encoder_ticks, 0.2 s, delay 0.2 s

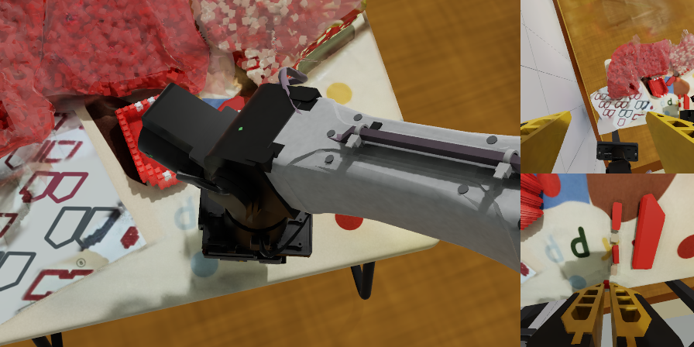R joints 56 114 79 -53 0 59, 207 3 32, 2 3 -100, -5 -100 -3, 5. L joints 13 76 97 -83 5 11, 273 359 315, 48 2 -87, 2 -100 -1, 94. Camera -2 4 703, 39 -1 -92, -1 -100 1
2689,3350,2952,1447,2052,2720,5,2197,2913,3152,1106,2110,2172,94

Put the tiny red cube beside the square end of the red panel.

2690,3363,2930,1455,2056,2716,1,2197,2913,3152,1106,2110,2172,94
